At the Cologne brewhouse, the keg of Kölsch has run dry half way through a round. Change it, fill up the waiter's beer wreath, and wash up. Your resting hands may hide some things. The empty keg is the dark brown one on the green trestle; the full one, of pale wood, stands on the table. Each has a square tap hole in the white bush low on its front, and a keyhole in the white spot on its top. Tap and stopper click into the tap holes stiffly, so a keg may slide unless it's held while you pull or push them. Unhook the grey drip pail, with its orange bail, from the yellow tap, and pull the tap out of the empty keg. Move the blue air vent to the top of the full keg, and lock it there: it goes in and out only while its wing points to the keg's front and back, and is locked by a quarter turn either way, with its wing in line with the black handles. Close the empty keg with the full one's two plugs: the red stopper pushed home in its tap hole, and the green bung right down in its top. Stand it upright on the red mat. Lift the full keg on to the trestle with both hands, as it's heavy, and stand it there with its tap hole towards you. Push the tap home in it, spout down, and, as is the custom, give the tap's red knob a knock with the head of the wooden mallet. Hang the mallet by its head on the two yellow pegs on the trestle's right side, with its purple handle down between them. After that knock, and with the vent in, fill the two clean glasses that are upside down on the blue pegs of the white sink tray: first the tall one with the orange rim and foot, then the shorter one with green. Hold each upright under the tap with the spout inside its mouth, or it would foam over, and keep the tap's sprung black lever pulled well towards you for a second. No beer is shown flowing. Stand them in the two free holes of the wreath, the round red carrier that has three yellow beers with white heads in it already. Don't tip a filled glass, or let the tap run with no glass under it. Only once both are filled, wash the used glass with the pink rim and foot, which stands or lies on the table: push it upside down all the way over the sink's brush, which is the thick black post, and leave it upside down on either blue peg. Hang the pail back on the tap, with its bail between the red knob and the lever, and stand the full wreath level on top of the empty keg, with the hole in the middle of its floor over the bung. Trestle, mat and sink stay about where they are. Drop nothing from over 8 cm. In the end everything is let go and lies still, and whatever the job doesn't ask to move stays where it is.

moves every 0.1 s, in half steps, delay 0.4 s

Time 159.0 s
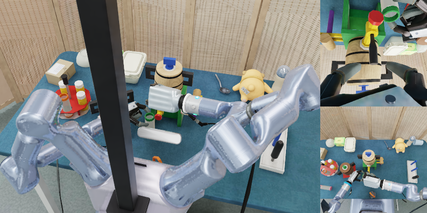C546 R500700448499564577400496503039e591635389 L488734453590538477524503597037e397696372

L505500497
hold
hold
hold
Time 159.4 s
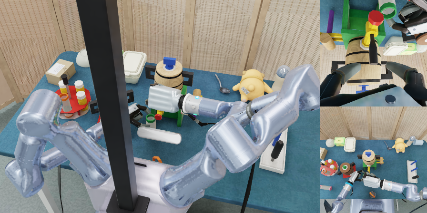C546 R500700448499564577400496503039e591635389 L489737454590540482520500598037e400697371

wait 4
R498508511 L519504502
R497518521 L538510503
R496524528 L548504503
R496524526 L547496505
R496518519 L532474505494498493490
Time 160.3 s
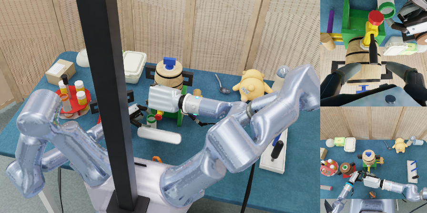C546 R500700448499564577400496503039e590635390 L490737454590540482520500598037e401698371

R496510511 L517462502492498494490
R497504503500500500471 L506468501494498491490e462486546
R498502500500500500471 L501490498495498495490
R498502500500500500492 L498504500
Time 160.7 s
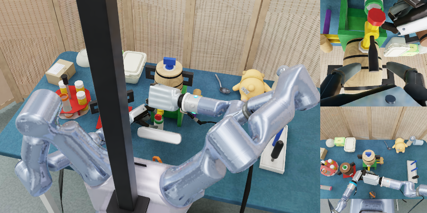C546 R500704453500564576400496503039e588638393 L497739455589543482521498598037e404699374

hold
R498502492511500495500
R499502486525500492500
R498506482527502494500 Le483490531
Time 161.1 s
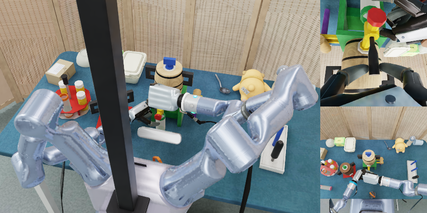C546 R500705454500564577400496503015e588639393 L499734455590540482519500598037e400698379

R496506484528502495500 Le478488538
R496508484528500495500
R496508482527500494500
R494508485527500494500
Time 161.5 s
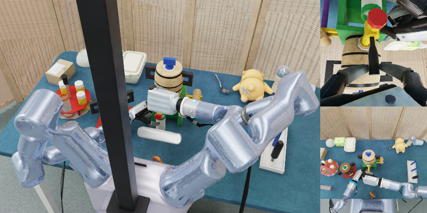C546 R499705453502553585400501502015e589643391 L499734455590539482519500598037e400698380

R494510485527500494500 Le484486537
R497508488518500496500 Le482484543
R498508490516500496500
R497510488523500494500
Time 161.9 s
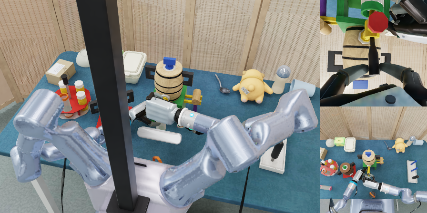C546 R499706450504533594400506502015e591654387 L499734455590540482520500598037e398697384

R498508490518500496500
R499506494 Le492490527
R500504498 Le491490525
R500504498
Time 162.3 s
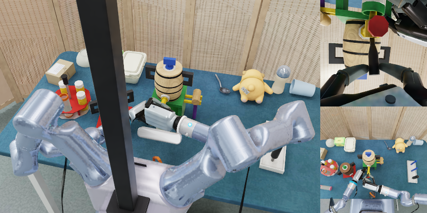C546 R498707448505517598401510503015e591661384 L499734455590540482520500598037e396695388

hold
hold
hold
hold
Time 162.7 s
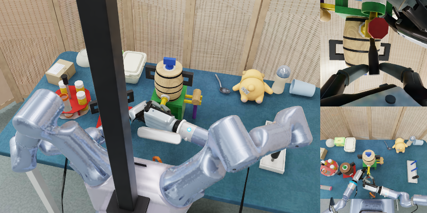C546 R498707447505512599401510504015e590665382 L499734455590540482520500598037e395694391

hold
hold
hold
hold
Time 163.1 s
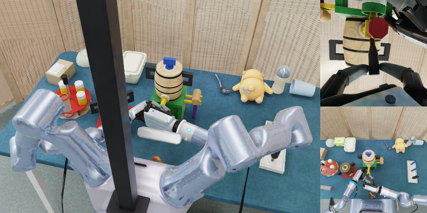C546 R498708447505512599401510504015e590665382 L499734455590539482519500598037e395694391

hold
R501498504486500503500
R502494510473500506500
R503488514469500507500
R504482518471500509500 Le494492520
R504486516471500509500 Le495490524
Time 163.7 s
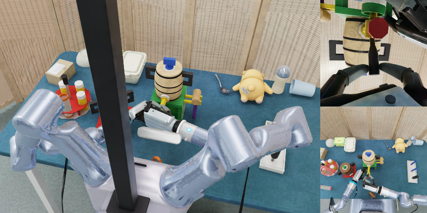C546 R498708447505514599401510504015e590664383 L499734455590539482519500598037e395694391

R504488516471500507500
R504488516471500507500
R502488518473500506500
R502490518473500506500
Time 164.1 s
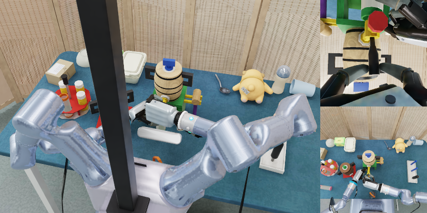C546 R499707449504534594400505503015e591656386 L499734455590539482519500598037e395694393

R504492518473500506500 Le495490524
R503492512486498503500 L500518498e501494522
R501494506 L498536499
R499498502502500500527 L470526495
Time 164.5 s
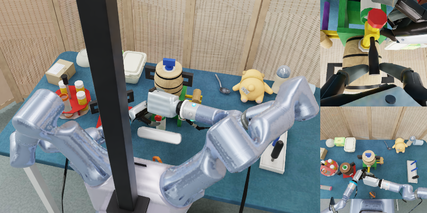C546 R500706452502557582400498503015e589644391 L499734455590540482519500598037e395693394

R499496502500500500527 L447504492
R499496502500500500515 L432490490500494502490
R497492503502500501505 L431486486499488502490
R498482490 L436478482496482499490
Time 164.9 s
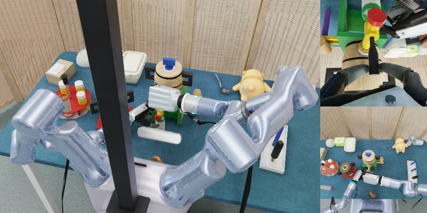C546 R500706454500564576400496503016e587639393 L498738455590539482519500598037e394692395

R498472476 L431482486496478501490
R500468467 L431482488496478501490
R503472468 L430484490496480501490
R502482481 L427484495499482502490
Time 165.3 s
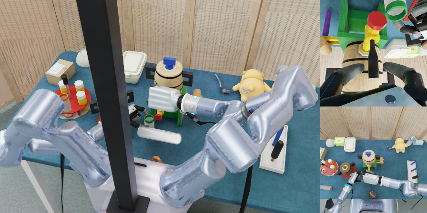C546 R500706454500565576400497503029e588638393 L486735452591539486515500599037e386688390

R503494495 L425486497499482504490
L430484498499484504490
L430486500500486502490
L427486503500486502490e481464461
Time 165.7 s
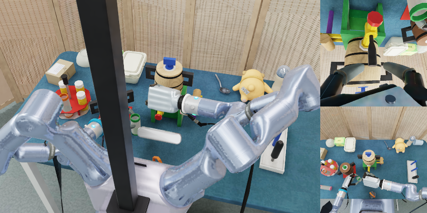C546 R500700448500564576400496503029e590635390 L472732450592540498501503600037e380683380

L429488503501486506490e483464463
L430484506501486504490
L429484511501486504490
L427486513503488505490
